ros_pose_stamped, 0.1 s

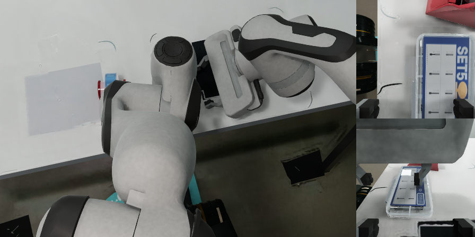R 645 -110 34, -1 82 -58, 100 1 0, 77. L 602 -29 35, 1 0 -100, 100 0 1, 78. Camera 152 69 1157, 36 -8 -93, -23 -97 0
right_pose: {position: {x: 0.6449, y: -0.1103, z: 0.0342}, orientation: {x: -0.625, y: -0.631, z: -0.323, w: 0.328}}
right_gripper: {position: 0.0772}
left_pose: {position: {x: 0.6022, y: -0.0292, z: 0.0350}, orientation: {x: 0.707, y: 0.708, z: 0.001, w: 0.003}}
left_gripper: {position: 0.0780}

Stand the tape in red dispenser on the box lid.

right_pose: {position: {x: 0.6449, y: -0.1103, z: 0.0342}, orientation: {x: -0.624, y: -0.631, z: -0.323, w: 0.328}}
right_gripper: {position: 0.0774}
left_pose: {position: {x: 0.6048, y: -0.0148, z: 0.0864}, orientation: {x: 0.740, y: 0.672, z: 0.002, w: -0.002}}
